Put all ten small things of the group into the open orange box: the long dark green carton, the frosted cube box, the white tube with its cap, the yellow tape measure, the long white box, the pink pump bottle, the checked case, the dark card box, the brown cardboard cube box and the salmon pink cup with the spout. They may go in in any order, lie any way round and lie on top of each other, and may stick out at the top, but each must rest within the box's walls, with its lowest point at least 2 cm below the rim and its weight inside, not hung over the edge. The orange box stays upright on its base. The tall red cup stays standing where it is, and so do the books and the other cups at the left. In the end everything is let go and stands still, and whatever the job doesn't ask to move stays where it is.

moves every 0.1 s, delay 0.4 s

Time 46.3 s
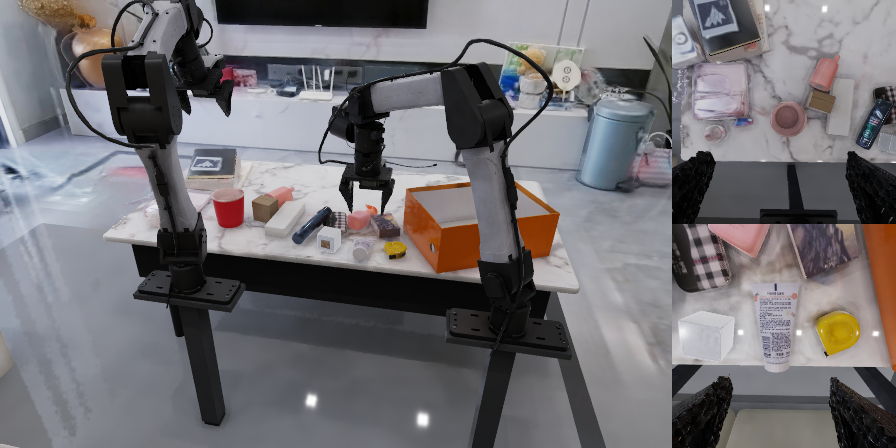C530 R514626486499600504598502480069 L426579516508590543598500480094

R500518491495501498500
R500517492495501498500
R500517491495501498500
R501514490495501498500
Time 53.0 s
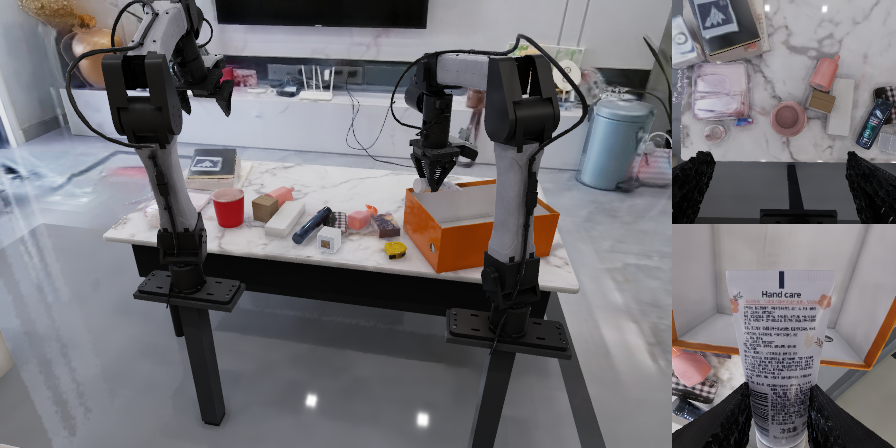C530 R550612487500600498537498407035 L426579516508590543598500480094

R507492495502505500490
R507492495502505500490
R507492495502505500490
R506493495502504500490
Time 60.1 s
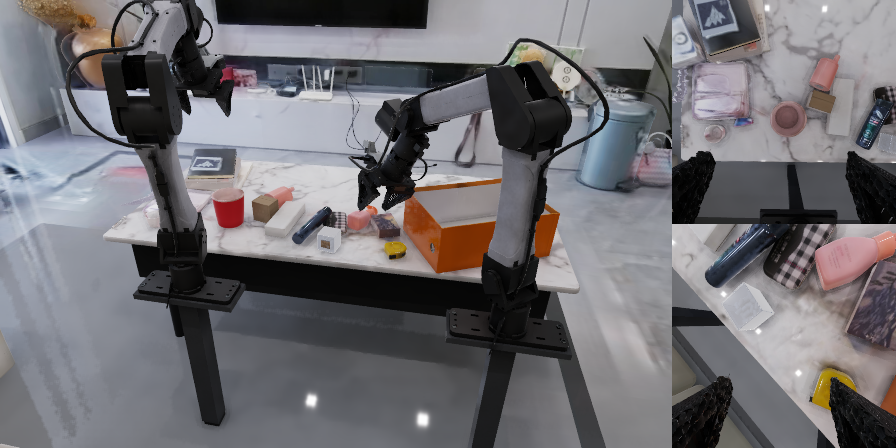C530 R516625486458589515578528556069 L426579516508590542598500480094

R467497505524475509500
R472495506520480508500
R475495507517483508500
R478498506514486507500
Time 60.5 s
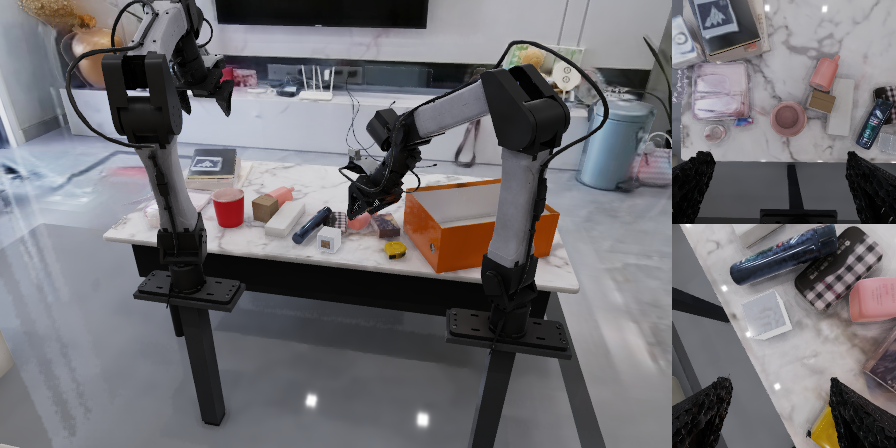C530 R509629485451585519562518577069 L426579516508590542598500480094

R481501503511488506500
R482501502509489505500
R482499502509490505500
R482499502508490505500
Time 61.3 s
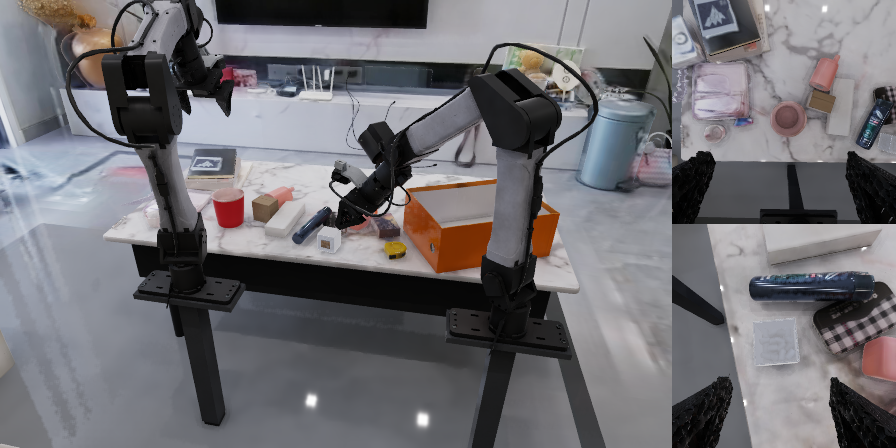C530 R502633487444579524545504589069 L426579516508590542598500480094

R489493498505494505500
R489493498504494505500
R490493498504494505500
R491493499503495504500
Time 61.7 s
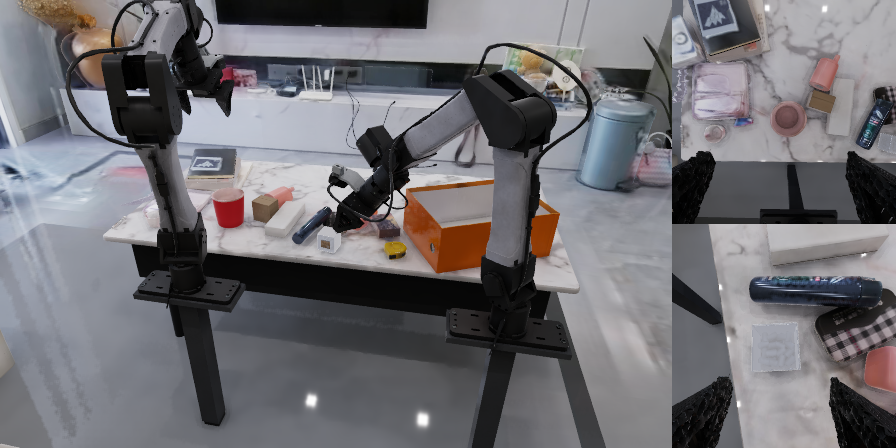C530 R501635488444579525543502590069 L426579516508590542598500480094

R494495499502497503500
R496496499
R499498500
R500499500
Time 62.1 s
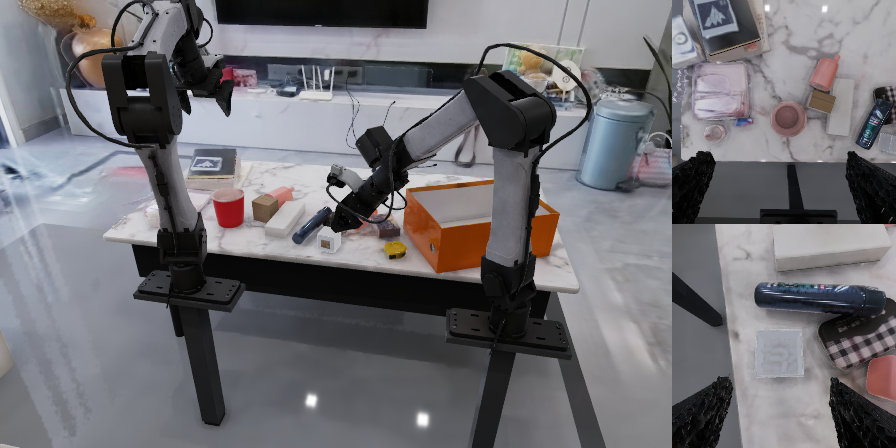C530 R499634488441577525540501592069 L426579516508590542598500480094

hold
hold
R497509502
R492520504500500500500
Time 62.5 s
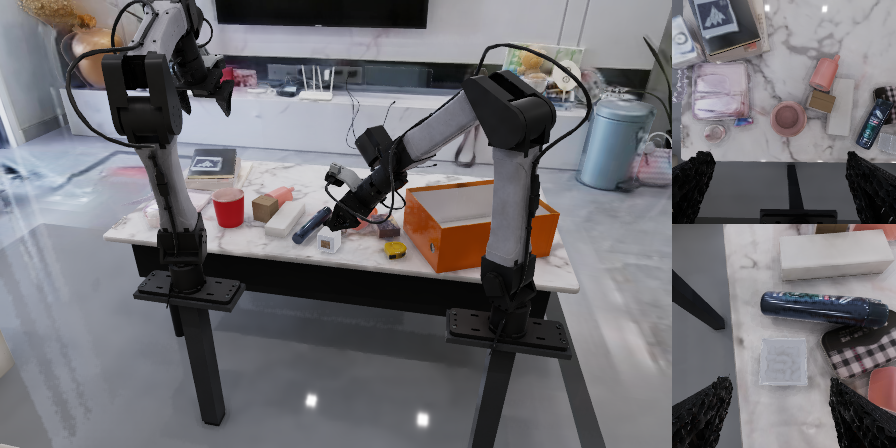C530 R498633487439575524538501593069 L426579516508590542598500480094

R488529506
R486536506
R487531507
R488523509
R492513508
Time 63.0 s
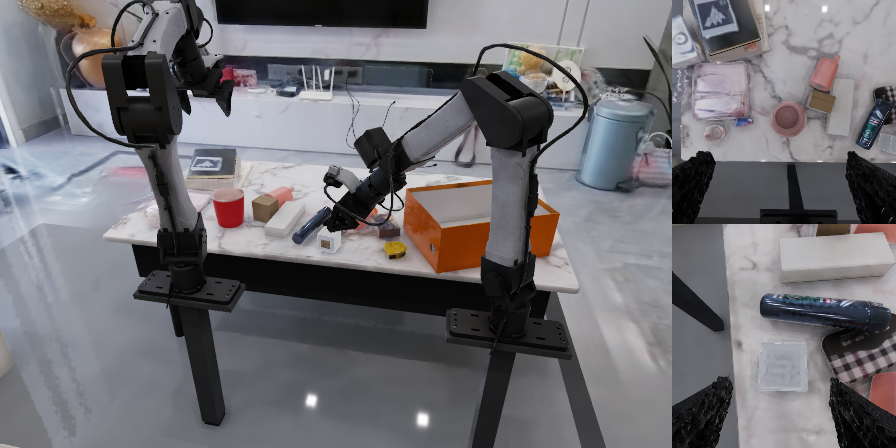C530 R496637488439575524537501593069 L426579516508590542598500480094

R496506507
R498502506
R500503504
R501504503
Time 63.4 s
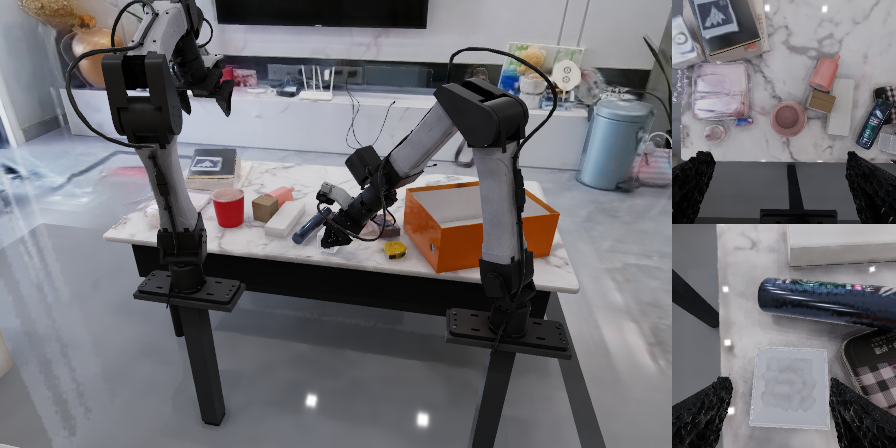C530 R493646488439576522535501594069 L426579516508590542598500480094

R501505503499503499500
R501505503499502499460
R501504502499502498460
R501502503500501499472
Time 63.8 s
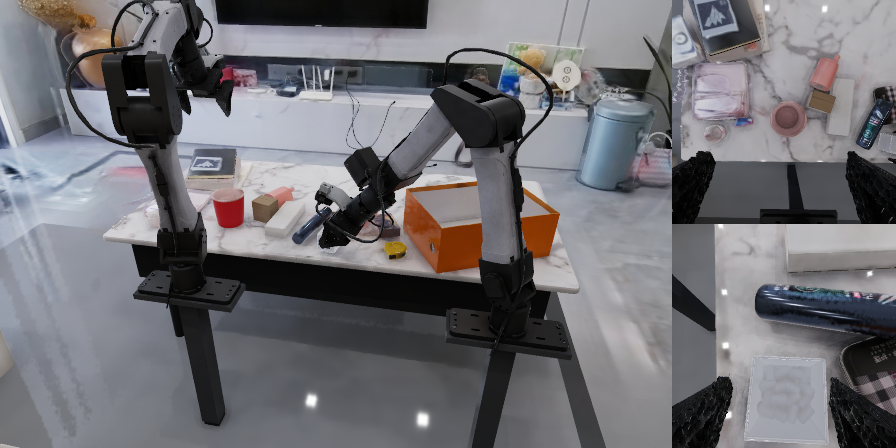C530 R492645489437574523535500594069 L426579516508590542598500480094

R501501502500501499480
R501501502500501499480
R501501502500501499480
R502485502
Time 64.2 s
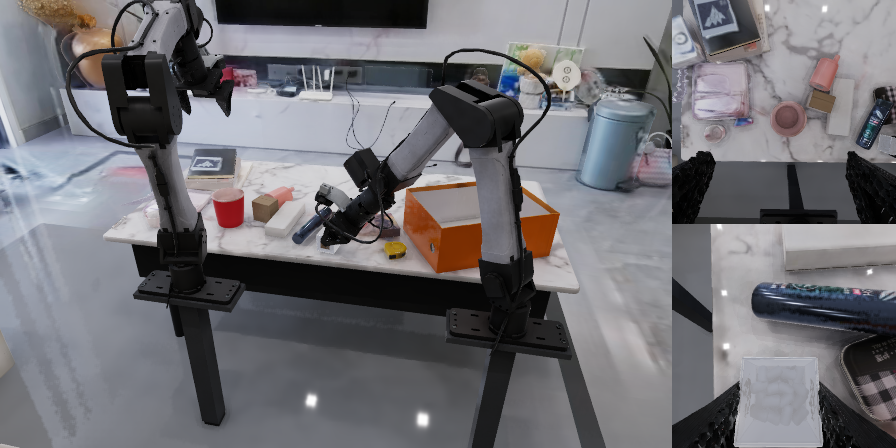C530 R492646489438575523536501593043 L426579516508590542598500480094

R504468502
R516452505499505498490
R527437508499509498490
R539431512500514498490
R549436516499518498490
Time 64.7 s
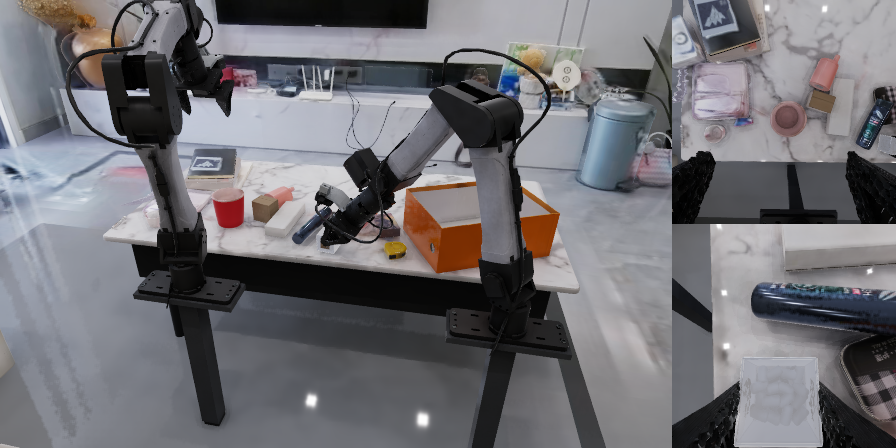C530 R492646489439576523537502593043 L426579516508590542598500480094

R556447513498520496490
R558453510496521496490
R558452508497522496490
R557448509499523498490
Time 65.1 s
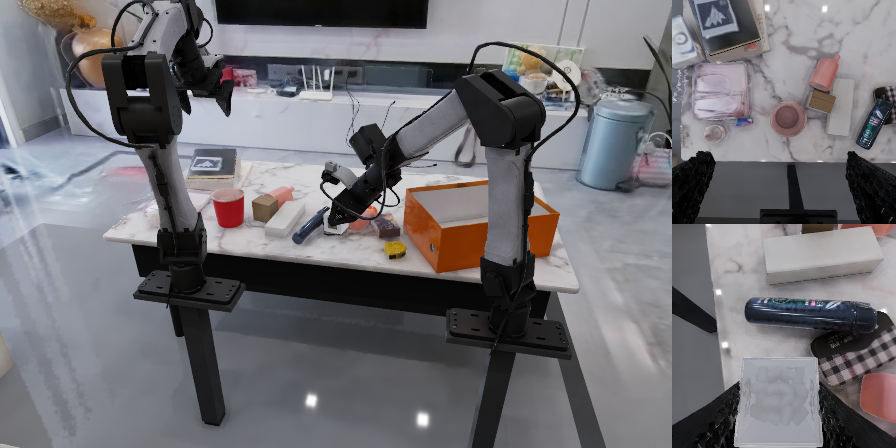C530 R500629493443577529547501588043 L426579516508590542598500480094

R555449508500523499490
R553452507501523499490
R537465503501516499490
R522476498501510500490
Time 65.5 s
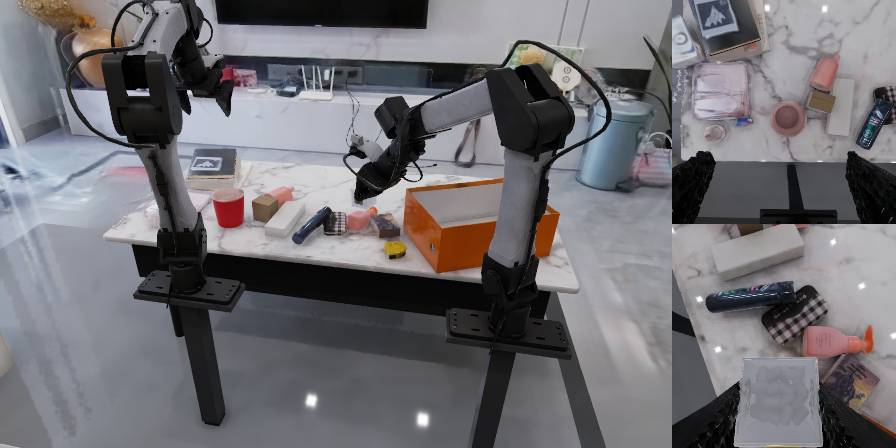C530 R517618498454580538565502576043 L426579516508590542598500480094

R511483495501504500490
R507484496502502501490
R506482497503502501490
R506481498504501502490
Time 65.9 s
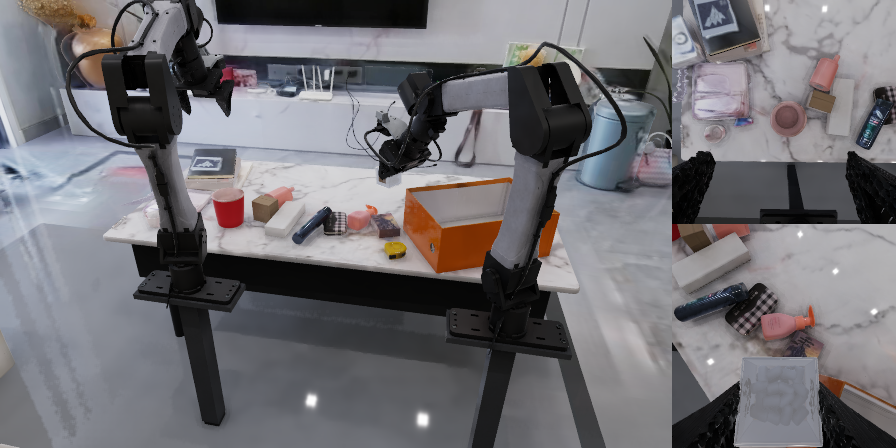C530 R528610502463581545578501563043 L426579516508590542598500480094

R505482500504501502490
R503486501503501501490
R500493501
hold
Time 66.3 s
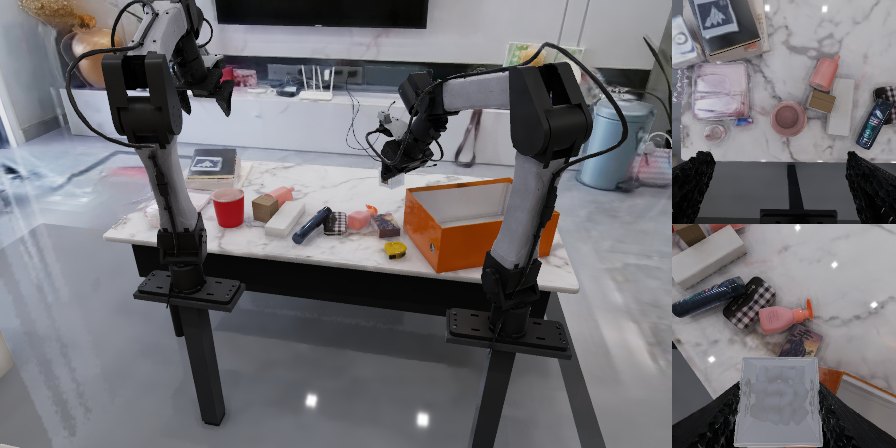C530 R529609500464582544579501562043 L426579516508590542598500480094

R500503499
R500503500
R500503500
R499503500
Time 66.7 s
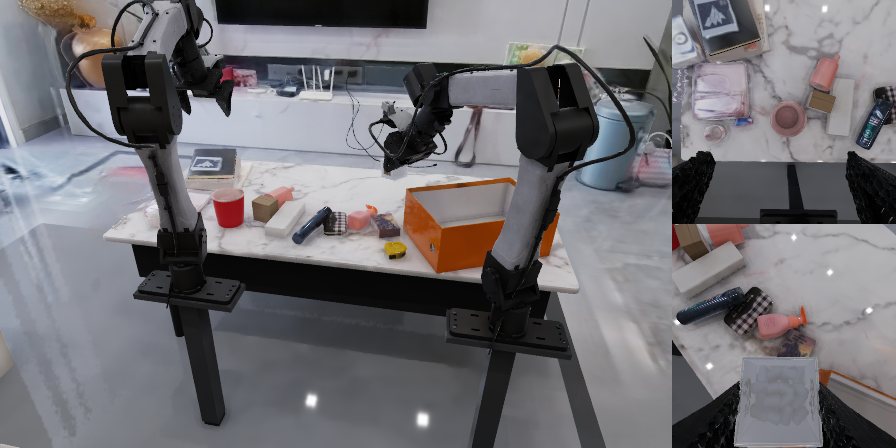C530 R530605501464580547579500561043 L426579516508590542598500480094

R499502500
R499502500
R499502500
R499502500
R499502500
R514504498500504500490
R528507496501508500490
R541509494501513501490
R546507494503515501490
R544504497505516502490
R542505498506517502490
R541511501506517502490
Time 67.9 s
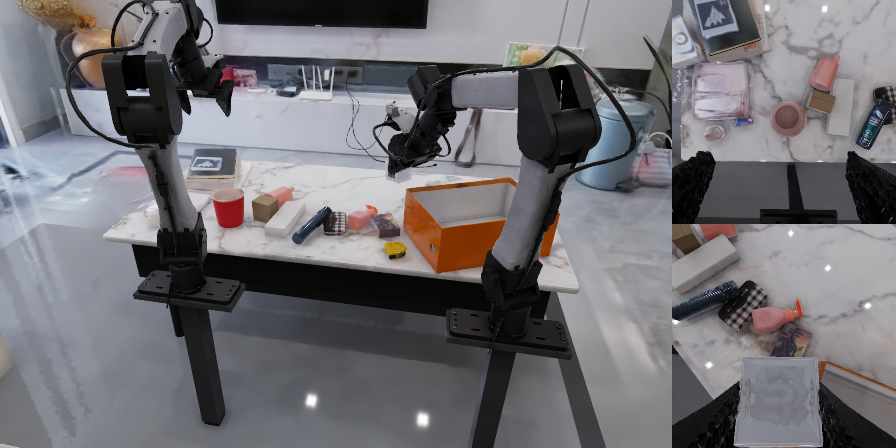C530 R536608499467582548583500556043 L426579516508590542598500480094

R539516504507517502490
R532524510507515503490
R524529515507513503490
R513532520507508502490
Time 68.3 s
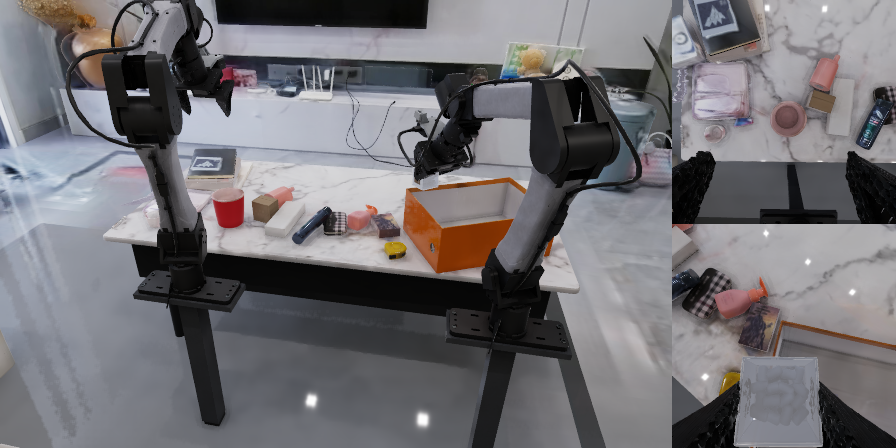C530 R551610497476580555592500540043 L426579516508590542598500480094

R505533525507505501490
R501537527506502501490
R500539527505502501490
R500538525506501501490
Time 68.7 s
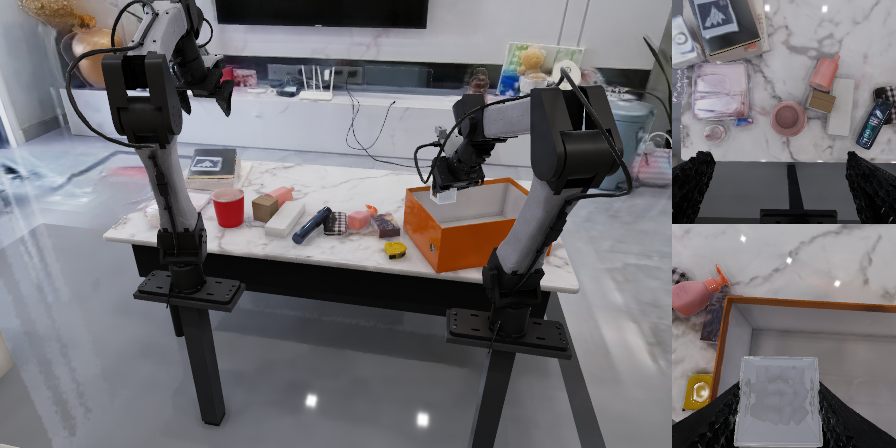C530 R560620498483579559596501527043 L426579516508590542598500480094

R499537524506501501490
R500533519506501501490
R500529515506501501490
R501517511506501501490
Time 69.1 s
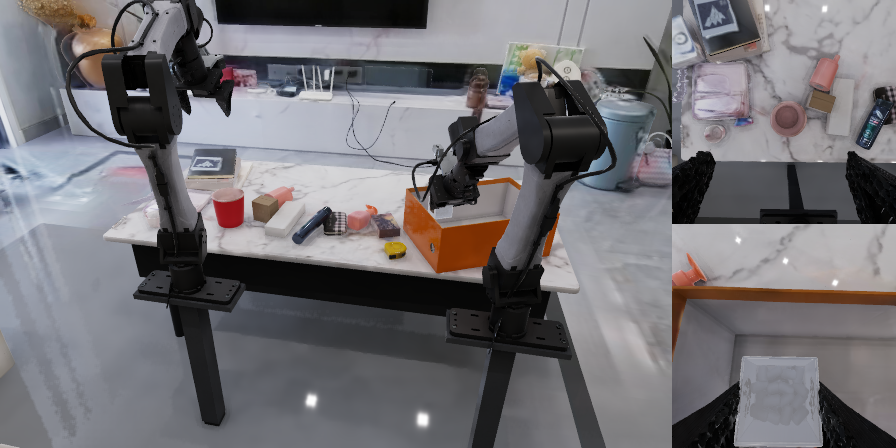C530 R559633504483579559597501526043 L426579516508590542598500480094

R501508508505501501490
R501502505504501501490
R501503503
R502505500501500500518
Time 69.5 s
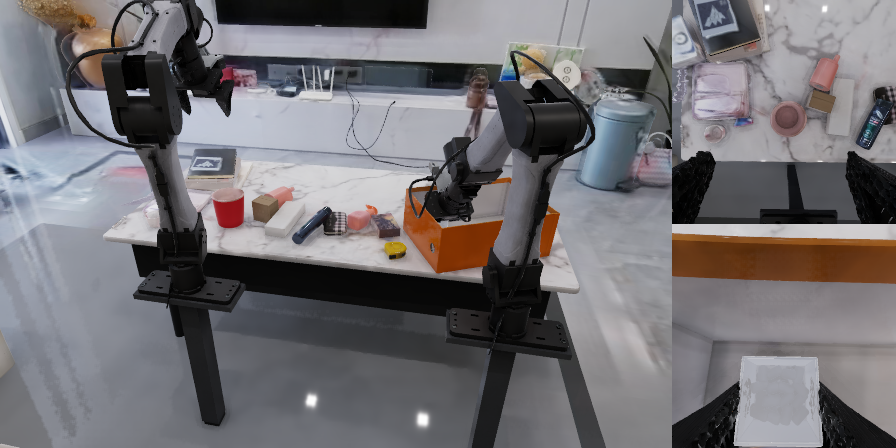C530 R559644507483578560597501526043 L426579516508590542598500480094

R502505499501500500518
R502506498500500500515
R502506498
R501504499
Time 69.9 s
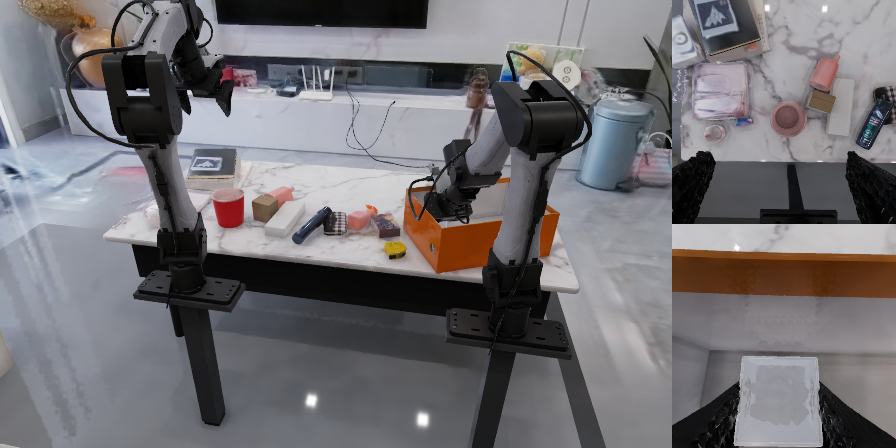C530 R559643509483575563597501525045 L426579516508590542598500480094

R500502499
R500482499
R500463498
R500441495499497497500
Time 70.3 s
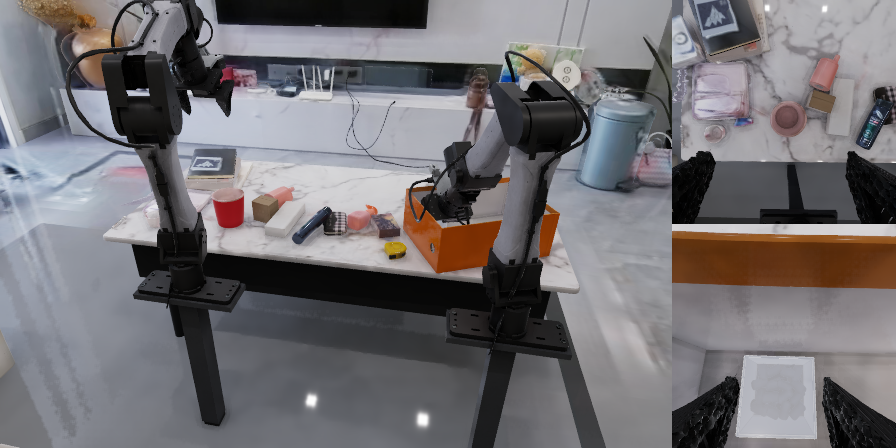C530 R559644509483575564597500525060 L426579516508590542598500480094

R500421496500494495500
R501421489497488490500
R503434478491484485500
R498452467487482482500
